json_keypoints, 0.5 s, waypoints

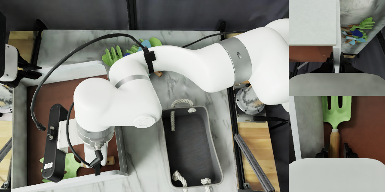R -275 60 349, -29 16 -94, 95 17 -26, 31. L -40 244 395, 11 -63 -77, 98 18 0, 11. Camera -333 -72 1007, 34 0 -94, 1 -100 0
{"right": {"points": [-239.9, 40.6, 462.6, -299.0, 55.1, 356.0, -250.6, 63.9, 342.6]}, "left": {"points": [-54.0, 320.3, 487.1, -25.1, 247.2, 395.2, -55.8, 241.7, 395.2]}}

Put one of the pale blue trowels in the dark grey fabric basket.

{"right": {"points": [-230.3, 34.6, 494.0, -288.6, 50.1, 387.2, -239.5, 57.3, 373.8]}, "left": {"points": [-53.8, 320.1, 487.4, -30.5, 246.0, 395.4, -50.2, 242.4, 395.5]}}
